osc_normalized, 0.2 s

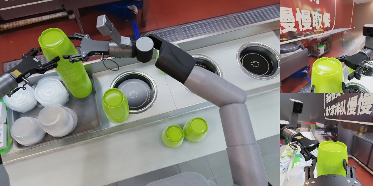R 607 176 466, 32 95 1, 95 -32 1, 70. L 607 253 454, 59 -77 -23, -79 -61 1, 70. Camera 121 76 1047, 39 -12 -91, -30 -96 0

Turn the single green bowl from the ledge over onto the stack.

[0.009, -0.004, -0.036, -0.002, 0.004, -0.005, -0.98, 0.005, 0.003, -0.035, -0.008, -0.007, 0.001, -1.00]
